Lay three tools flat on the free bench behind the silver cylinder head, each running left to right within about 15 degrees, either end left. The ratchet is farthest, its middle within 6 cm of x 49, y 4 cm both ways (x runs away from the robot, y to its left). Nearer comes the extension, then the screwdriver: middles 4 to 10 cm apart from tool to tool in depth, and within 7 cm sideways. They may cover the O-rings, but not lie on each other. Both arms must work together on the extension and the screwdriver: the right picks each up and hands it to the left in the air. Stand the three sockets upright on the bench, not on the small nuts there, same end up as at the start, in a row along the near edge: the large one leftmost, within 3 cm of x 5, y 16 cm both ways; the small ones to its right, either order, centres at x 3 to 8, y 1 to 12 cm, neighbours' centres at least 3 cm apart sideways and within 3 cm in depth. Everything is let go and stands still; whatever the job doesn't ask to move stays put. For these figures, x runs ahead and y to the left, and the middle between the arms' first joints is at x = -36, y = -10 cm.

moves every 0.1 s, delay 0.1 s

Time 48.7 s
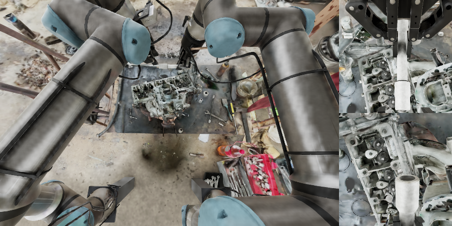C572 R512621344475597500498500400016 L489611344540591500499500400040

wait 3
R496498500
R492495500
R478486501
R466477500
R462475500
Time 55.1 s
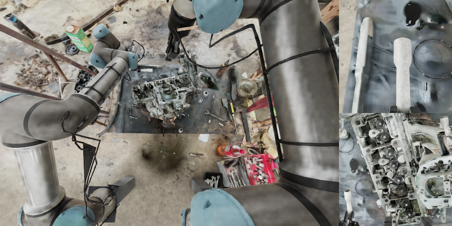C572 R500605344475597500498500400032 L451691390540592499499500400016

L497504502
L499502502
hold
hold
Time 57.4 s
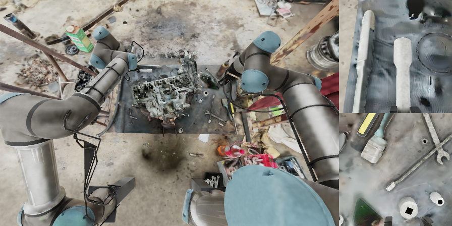C572 R578662341491599506417496444032 L450693391541591499499500400016

R581567430497539495500
R576565425497539495500
R564557428497536496500
R547543442498528497500
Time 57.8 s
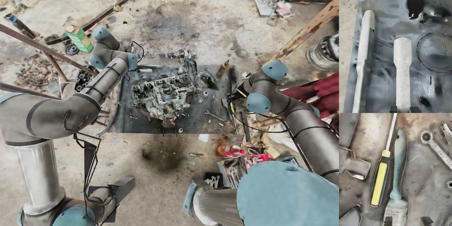C572 R598679326496600505404498473032 L450693391541591499499500400016

R530527461499518498500
R517515477499511499500
R509507488500506499500
R505503494
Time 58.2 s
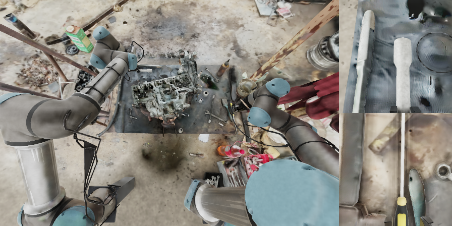C572 R607687314499600504400499491032 L450693391541591499499500400016

R503500497
R502499499
hold
hold
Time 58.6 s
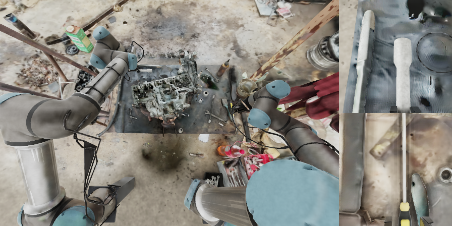C572 R607688313500600504400500493032 L450693391541591499499500400016

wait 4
R499501500
R499502499499499501500 L500501500
R499503499
R500504498
R500505499499500502500 L500502500
R500505498 L500502500
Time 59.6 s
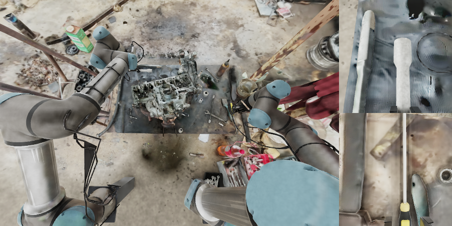C572 R607688313499600504400500493032 L450693391541591499499500400016

R500505498499500502500 L500503499
R500505498 L500503499
R500505499499500502500 L500503499
R500505499 L500503500
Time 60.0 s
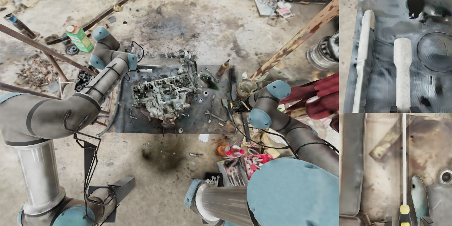C572 R608689313498600503400498493032 L450694391541591500499500400016

R500505499 L500503500
R500505499 L500503500
R500505499 L500502500
R500506499
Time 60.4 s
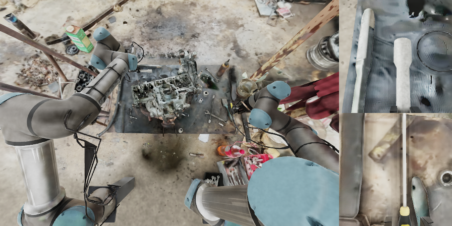C572 R608690312497600503400497493032 L450694391541591499499500400016

R500506499499500501500 L500501500
R500506499 L500502500
R500506499
R500506499
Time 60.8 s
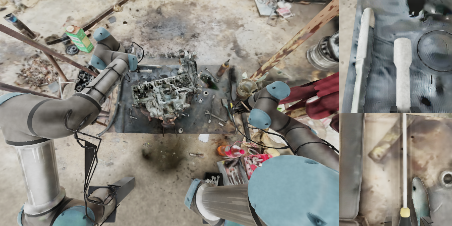C572 R608691312497600503400497493032 L450695391541591499499500400016

R500506500 L500502500
R500506500
R500506500
R500506500 L500502500
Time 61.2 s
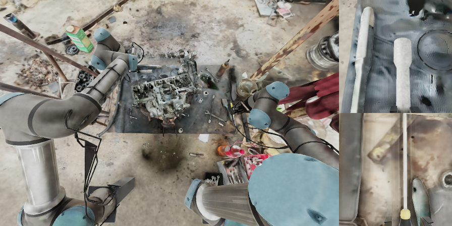C572 R608692312496600502400497493032 L450695391541591499499500400016

R500506499499500501500
R499506499
R500506499 L500501500
R500506499 L500501500
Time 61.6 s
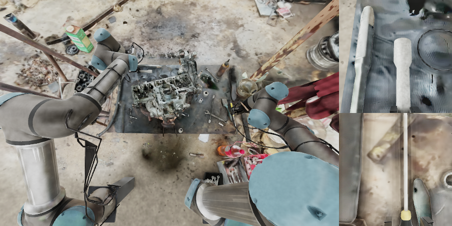C572 R608693312496600502400496493032 L450696391541591499499500400016

R500505499 L500502500
R500505499
R500505500500500501500
R500506499 L500502500
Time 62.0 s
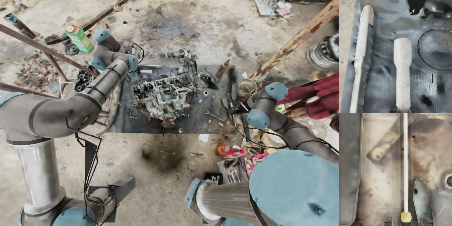C572 R608694312496600501400496493032 L450696391541591499499500400016

R499506499
R499506499
R499506499 L500501500
R500506499 L500501500
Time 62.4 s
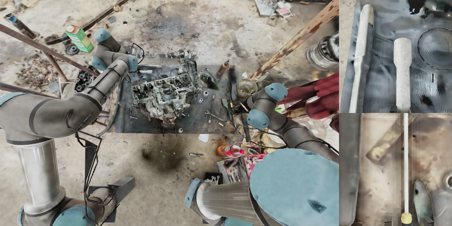C572 R608694312495600502400495493032 L450696391541591499499500400016

R500506499 L500501500
R500506499 L500502500
R500506499
R500506499
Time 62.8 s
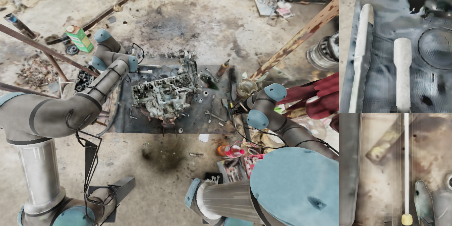C572 R608695312495600502400495493032 L450697391541591499499500400016

R499506499 L500502500
R499505500
R499504500
R499503500
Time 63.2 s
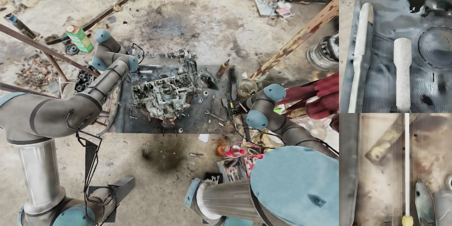C572 R608696312495600502400495493032 L450697391541591499499500400016

R499502499
R499502499
hold
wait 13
R500500500500500501467 L500499500500500500514
